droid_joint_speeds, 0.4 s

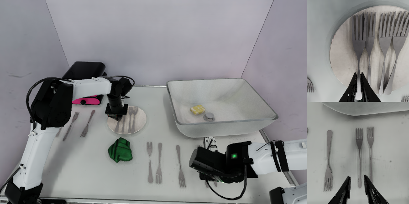R joints 71 79 39 -39 28 68, 151 -205 60, 49 0 -87, 0 -100 0, 27. L joints -29 133 107 -58 -5 -28, 420 188 37, 14 3 -99, 0 -100 -3, 6. Camera -166 4 677, 75 1 -66, 3 -100 2

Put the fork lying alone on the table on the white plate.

[0.00, 0.01, 0.01, 0.00, 0.00, 0.00, 0.70, 0.00, 0.00, -0.01, 0.01, 0.00, 0.00, 1.00]
